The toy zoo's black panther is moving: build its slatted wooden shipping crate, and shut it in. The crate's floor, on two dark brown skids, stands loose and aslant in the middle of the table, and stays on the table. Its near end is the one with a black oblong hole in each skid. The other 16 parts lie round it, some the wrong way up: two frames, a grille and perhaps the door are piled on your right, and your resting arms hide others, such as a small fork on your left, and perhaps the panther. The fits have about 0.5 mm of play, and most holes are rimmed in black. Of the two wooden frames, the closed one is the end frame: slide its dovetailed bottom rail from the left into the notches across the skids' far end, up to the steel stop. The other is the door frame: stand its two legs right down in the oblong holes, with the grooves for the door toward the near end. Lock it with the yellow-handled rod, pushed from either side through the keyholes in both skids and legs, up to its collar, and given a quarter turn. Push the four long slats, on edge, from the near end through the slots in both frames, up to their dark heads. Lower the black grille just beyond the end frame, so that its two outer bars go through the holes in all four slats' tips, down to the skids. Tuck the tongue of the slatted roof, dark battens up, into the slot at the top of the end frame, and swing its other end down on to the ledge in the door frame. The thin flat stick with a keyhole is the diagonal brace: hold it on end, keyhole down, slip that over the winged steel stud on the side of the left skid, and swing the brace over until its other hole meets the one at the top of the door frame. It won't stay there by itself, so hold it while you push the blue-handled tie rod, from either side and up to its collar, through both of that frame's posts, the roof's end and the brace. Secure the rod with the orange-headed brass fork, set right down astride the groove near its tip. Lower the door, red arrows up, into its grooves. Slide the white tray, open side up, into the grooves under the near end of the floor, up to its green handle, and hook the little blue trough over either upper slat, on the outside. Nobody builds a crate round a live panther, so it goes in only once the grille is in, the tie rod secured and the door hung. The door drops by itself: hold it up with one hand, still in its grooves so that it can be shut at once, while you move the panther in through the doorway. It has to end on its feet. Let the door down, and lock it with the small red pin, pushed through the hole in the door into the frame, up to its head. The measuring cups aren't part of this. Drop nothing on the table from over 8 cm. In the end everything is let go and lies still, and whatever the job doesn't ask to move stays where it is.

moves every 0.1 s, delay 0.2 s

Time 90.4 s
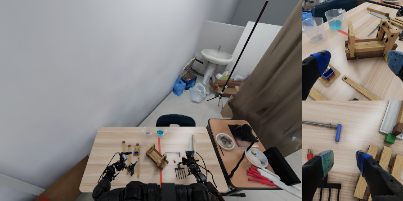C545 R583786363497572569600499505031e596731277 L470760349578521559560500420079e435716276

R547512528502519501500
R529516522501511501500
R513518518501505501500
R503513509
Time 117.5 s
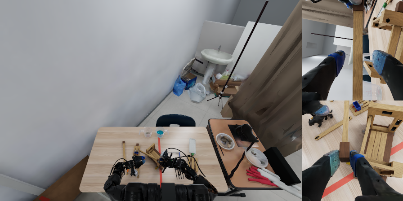C545 R516762342429562533550511586013e592733287 L492762346594499533506599485038e444728287

L497500500
hold
hold
hold
hold
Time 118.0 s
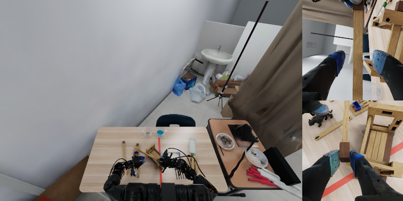C545 R516762342429562533550511586013e593733286 L492762346594500533506599485038e444727287

R513499492500501500490 L492500499494498498540
R526498485501502501490 L484499498488496496540
R543498476502504500490 L480499499479494493526
R550497470502504500490 L482498502472492490507
R555496466502504500490 L484498503470491489500
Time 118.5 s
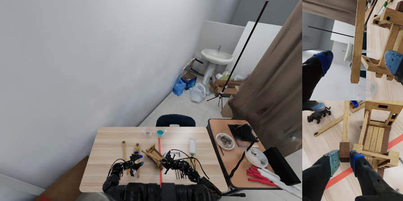C545 R526761338430561537553510584013e600725280 L486761346592500539514594468078e442726285

R555496465502504500490 L486497503469491488500
R556504467502504500490 L487497503469491488500
R555512467501504500490 L487497503469492488500
R552532474501505498490 L487498503469492488500
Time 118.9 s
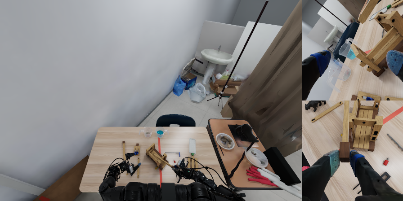C545 R548758326431556546559506581013e613704271 L479761348586504551535567434078e438722282

R546547480501505498490 L487498503469491489500
R536556488501508501490 L488497502471492489500
R529559497502509501490 L489497502472493489500
R521554505503508501490e474560477 L493499501479495492500
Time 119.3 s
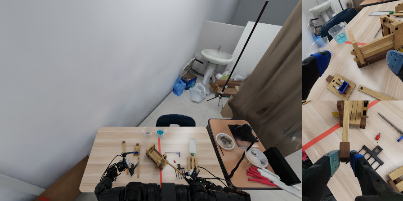C545 R566774318435555552564503577013e613700269 L473760349580514558554525419078e435716280

R515549507503506500490e473552492 L496499500486497495500
R503533512502505500490 L499500500492499498500
R492521514
R491508509
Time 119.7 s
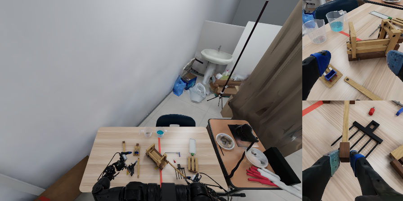C545 R572793321440553560571500571013e605718262 L470760350578521559560501420078e433713279

R496503502
R500502498
hold
hold
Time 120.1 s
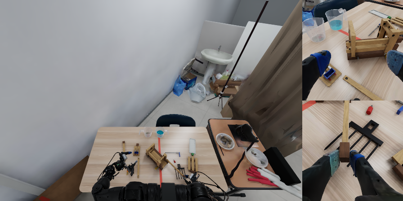C545 R570795324439551561571500570013e603723263 L470760350578521558560501420078e433713279

R499500498
R499500499
hold
R498500501
R496498503
R496498504
R496497505
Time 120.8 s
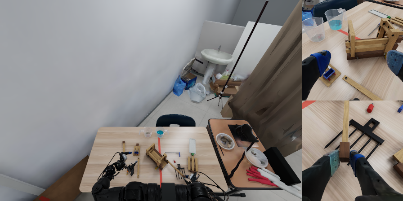C545 R569795323440553560571501571013e603723263 L470760349578521558560501420078e433713279

R497498505
R496498504
R496498504
R496498504
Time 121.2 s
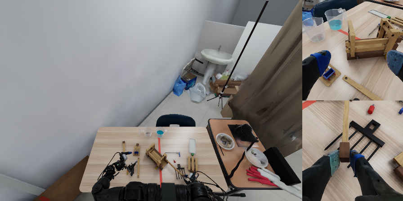C545 R569795324439553559570500571013e602723263 L470760349578521558560501420078e433713279

R496498505
R496498504
R497498504
R497498504
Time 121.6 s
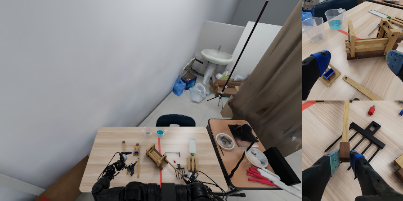C545 R568795325440553559570500571013e602723263 L470760349578521558560501420078e433713279

R497498504
R498499502
R498499501
hold
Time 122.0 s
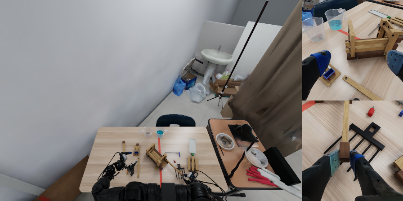C545 R568795325439553560570500571013e602724264 L470760349578521558560501420078e433713279

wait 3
R497501504
R494502506
R490502510
R488501512500499499490
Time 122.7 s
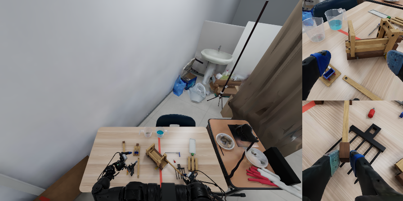C545 R566795327439552560571501571013e601725264 L470760349578521558560501420078e433713279

R486500515
R484500515
R483500515
R483500515
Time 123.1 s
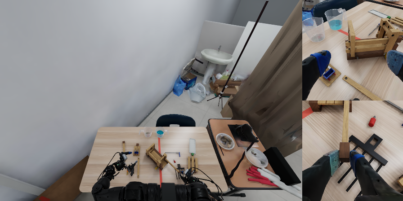C545 R560795332439552560570500571013e599728266 L470760349578521558560501420078e433713279

R483500516
R484499516
R484499516
R484500516
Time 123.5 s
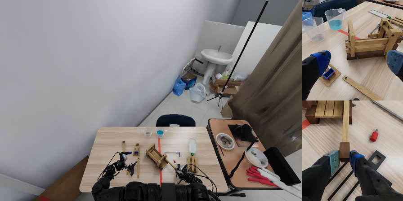C545 R554795339440552560570500571013e596732269 L470760349578521558560501420078e433713279

R490500509
R492500508
R491500509
R490500510
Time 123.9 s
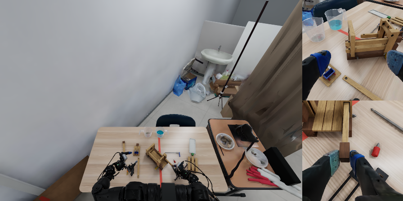C545 R549795343440553560570500571013e593734272 L470760349578521558560501420078e433713279

R494500506
R495500505
R495500505
R495500505
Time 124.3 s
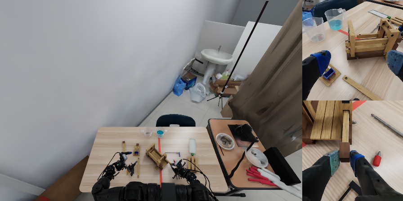C545 R546795346439552560570500571013e591736274 L470760349578521558560501420078e433713279

R495500505
R495500505
R495500505
R497501503
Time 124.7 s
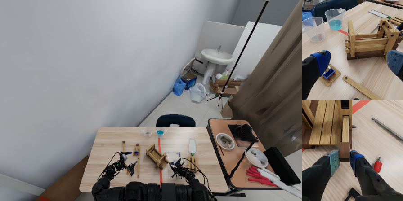C545 R544795348439552560570500571013e590736276 L470760349578521558560501420078e433713279

R499501501
R500500500
hold
hold
